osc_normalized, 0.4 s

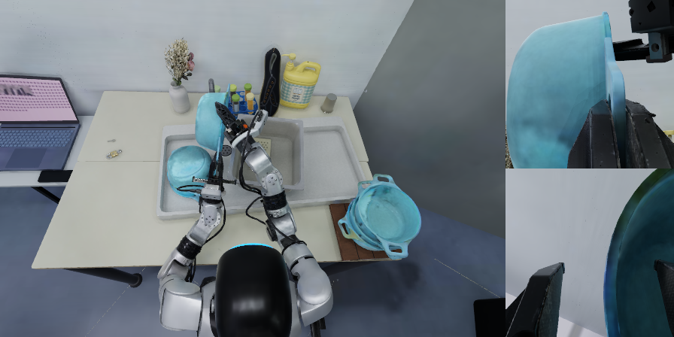R 446 65 385, 79 56 25, 38 -12 -92, 44. L 364 75 290, 75 -14 64, -12 -99 -8, 5. Camera -21 27 868, 51 -7 -86, -4 -100 5

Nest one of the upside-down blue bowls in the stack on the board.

[0.001, 0.000, -0.001, 0.000, 0.000, 0.000, -0.08, -0.001, -0.001, 0.002, 0.000, 0.000, 0.000, 1.00]
